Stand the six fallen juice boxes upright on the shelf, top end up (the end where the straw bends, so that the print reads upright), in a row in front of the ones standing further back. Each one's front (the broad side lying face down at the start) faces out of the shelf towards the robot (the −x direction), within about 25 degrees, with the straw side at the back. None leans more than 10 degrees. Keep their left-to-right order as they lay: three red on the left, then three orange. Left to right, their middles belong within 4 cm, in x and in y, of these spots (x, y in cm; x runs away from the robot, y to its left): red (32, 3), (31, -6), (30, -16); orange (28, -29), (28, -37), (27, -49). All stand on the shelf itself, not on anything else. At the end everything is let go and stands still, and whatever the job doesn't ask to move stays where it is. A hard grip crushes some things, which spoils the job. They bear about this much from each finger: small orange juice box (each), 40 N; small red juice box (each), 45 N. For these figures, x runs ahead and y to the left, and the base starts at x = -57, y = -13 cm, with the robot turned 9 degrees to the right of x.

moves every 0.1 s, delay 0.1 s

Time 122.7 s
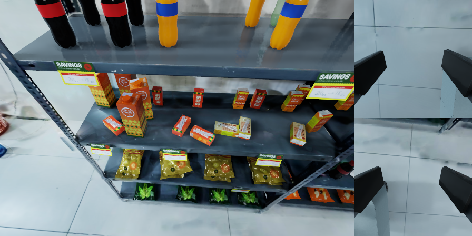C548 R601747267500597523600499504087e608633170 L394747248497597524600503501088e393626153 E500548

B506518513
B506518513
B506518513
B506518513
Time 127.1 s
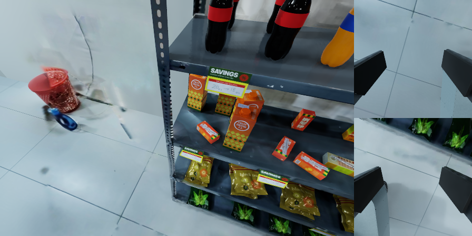C547 R602738265500597523600499504087e609625167 L395738246497597524600503501088e394618151 E500548

B502509505
hold
hold
hold
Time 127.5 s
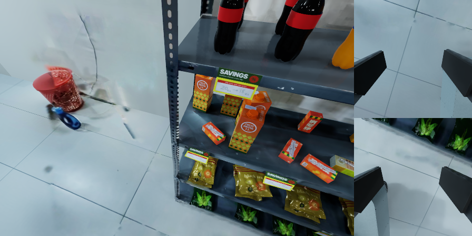C548 R600746261500597523600499502087e606633164 L393746247498597524600503499088e390626151 E497549

hold
E288520
E288520
E333508
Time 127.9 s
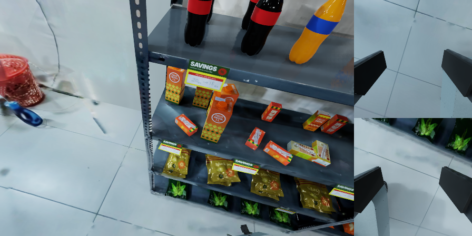C550 R597746273497597523599499514087e614632177 L393746234495597524599503511088e401626139 E483551

E402501
E474500
hold
hold
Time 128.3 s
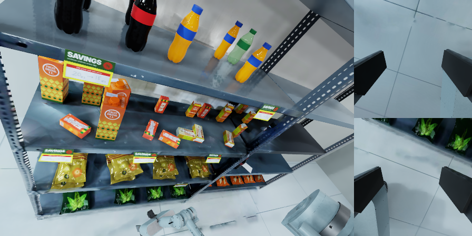C539 R570749311487597519581499559087e630635234 L408749181484597518582503557088e460629101 E458552

R504493507503502502495
R509486514505504504495
R516477521509505505491
R521469528512507507491
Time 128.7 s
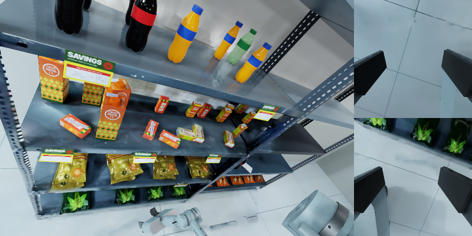C539 R573743318483594528584499554079e634632231 L408749181484597518582503557088e460629101 E458552

R525466528513508508491
R527465529513508507493
R528465527513508506500
R527463527514507506500
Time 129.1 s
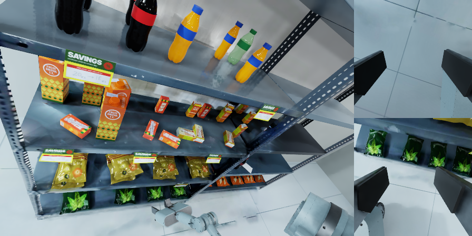C539 R583727331477584550590499543070e644624225 L408749181484597518582503557088e460629101 E458552

R529463524513507506500
R529463525513507506500
R530462523513506505500
R531461522513506505500
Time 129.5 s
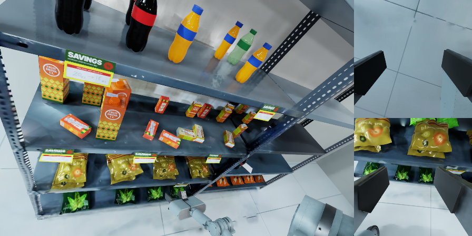C539 R595710343476569568594500533070e651617220 L408749181484597518582503557088e460629101 E458552

R533459521514506504500
R534459518513505504500
R535459515512504504500
R537459514512504503500
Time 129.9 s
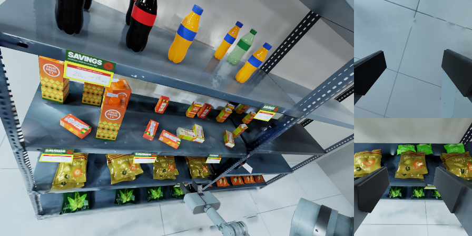C539 R610692352478552583597500525070e659608217 L408749181484597518582503557088e460629101 E458552

R538457512512503502500
R538455511511503502500
R537456512510503502500
R538455513509503501500
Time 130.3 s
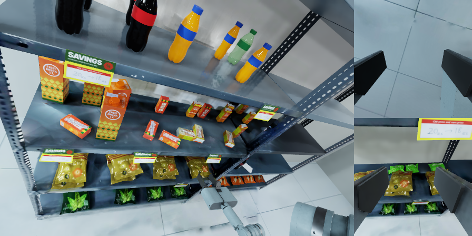C539 R628670358482534592598500520070e667597216 L408749181484597518582503557088e460629101 E458552

R537454515507503501500
R537452517506503501500
R536452519503503500500
R535450522501503500500
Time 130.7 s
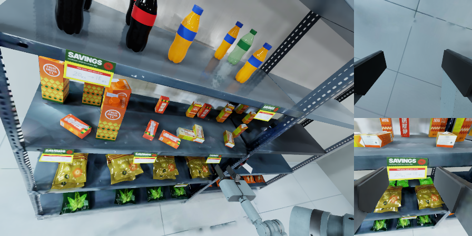C539 R644649367486527595599500514070e675586218 L408749181484597518582503557088e460629101 E458552

R533452525499503499500
R530454529496504498500
R522466533492507499500
R517478535490509499500
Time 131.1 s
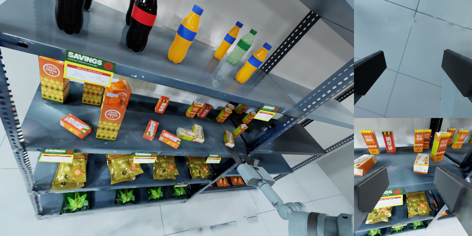C539 R656635377493535594600500507070e678584224 L408749181484597518582503557088e460629101 E458552

R508492535490511500500
R501502534490512500500e474569540
R496503526494509501500
R494503519496507502500
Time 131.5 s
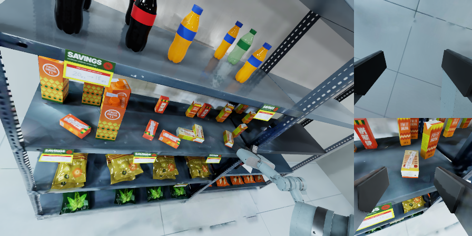C539 R657635390508549587600499491070e673601234 L408749180484597518582503557088e460629101 E458552

R497503509498503501500
R498499503
hold
hold
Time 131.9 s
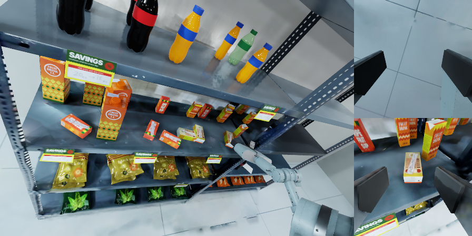C539 R657636392510550586599500489070e670606241 L408749181484597518582503557088e460629101 E458552

hold
R502507511
R503514521
R503519528
R504524531
